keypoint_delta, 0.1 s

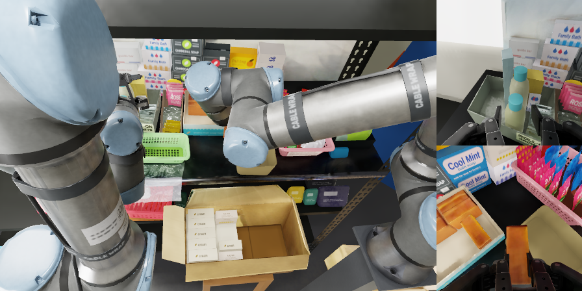R 81 620 572, 30 87 40, 80 0 -60, 25. L -244 552 587, -29 50 82, 94 0 33, 47. Camera 725, 4 78 62, 100 -6 0

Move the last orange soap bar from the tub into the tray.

R490496513502500492465500527 L500500500496500498504500501
